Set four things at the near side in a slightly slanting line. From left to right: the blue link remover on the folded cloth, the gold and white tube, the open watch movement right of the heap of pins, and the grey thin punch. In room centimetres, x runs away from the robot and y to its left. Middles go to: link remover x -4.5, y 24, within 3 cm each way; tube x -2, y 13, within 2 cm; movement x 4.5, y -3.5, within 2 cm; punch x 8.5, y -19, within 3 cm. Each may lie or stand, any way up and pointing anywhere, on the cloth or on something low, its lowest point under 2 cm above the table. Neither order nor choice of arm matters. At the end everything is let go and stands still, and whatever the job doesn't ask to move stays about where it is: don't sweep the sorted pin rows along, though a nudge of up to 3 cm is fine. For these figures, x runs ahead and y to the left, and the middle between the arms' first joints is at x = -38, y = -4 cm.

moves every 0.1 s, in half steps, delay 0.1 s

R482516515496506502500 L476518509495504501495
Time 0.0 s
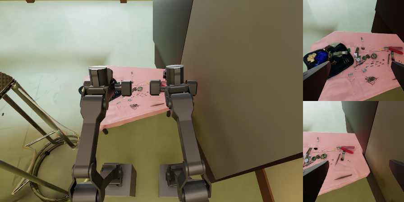C559 R520652367503564577600499496087 L456650367500561579600502498087

R463534529492510505500 L455534517489506503495
R439554547488518509489 L425556527484512504491
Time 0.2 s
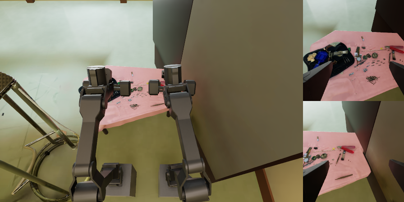C559 R518654369504565576600499495086 L453653368501563578600502496081

R427564558487524511489 L410566532479514504491
R416570564484528511490 L396574535474516505488
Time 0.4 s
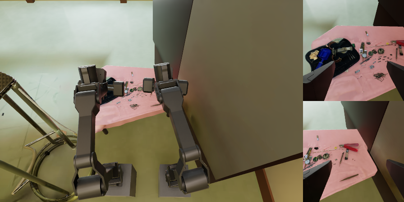C559 R509662376509570571599502485070 L443660372505569572599503490070

R416574564481530512500 L396576535474518505492
R414574564481530512487 L395576537474518505488
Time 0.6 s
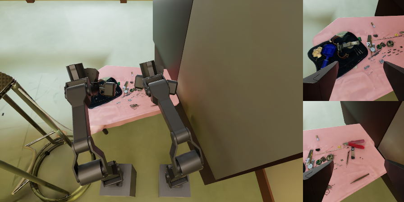C559 R503667381512574567597504477068 L435666374507574566599503486062

R414572564483530513500 L392574535474518505492
R415572565483530513487 L394574536474518505487
